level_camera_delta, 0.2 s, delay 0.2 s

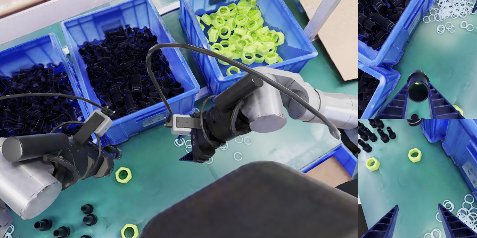R 5 670 190, -61 78 -14, -7 12 99, 63. L -179 629 169, 26 88 40, 83 1 -56, 28. Camera 862, 0 92 38, 100 0 0

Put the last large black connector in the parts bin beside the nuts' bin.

R438551405503463513501 L526472616511490493472
